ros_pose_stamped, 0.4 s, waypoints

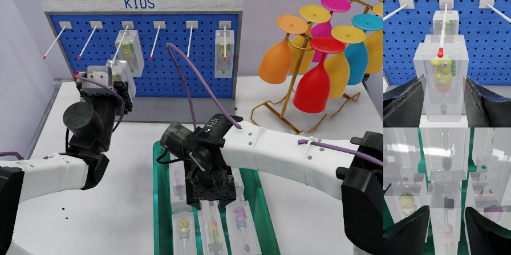R 204 -11 104, 23 1 -97, 10 -100 1, 44. L 451 222 250, 98 -3 20, -3 -100 0, 49. Camera -122 -4 751, 65 5 -76, 2 -100 -4
right_pose: {position: {x: 0.2043, y: -0.0112, z: 0.1040}, orientation: {x: -0.992, y: -0.050, z: -0.115, w: 0.001}}
right_gripper: {position: 0.0443}
left_pose: {position: {x: 0.4507, y: 0.2217, z: 0.2500}, orientation: {x: 0.634, y: -0.011, z: 0.773, w: 0.011}}
left_gripper: {position: 0.0490}

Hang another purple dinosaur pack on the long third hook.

right_pose: {position: {x: 0.2046, y: -0.0107, z: 0.1034}, orientation: {x: -0.992, y: -0.050, z: -0.112, w: 0.000}}
right_gripper: {position: 0.0159}
left_pose: {position: {x: 0.4507, y: 0.2217, z: 0.2501}, orientation: {x: 0.637, y: -0.011, z: 0.770, w: 0.011}}
left_gripper: {position: 0.0674}
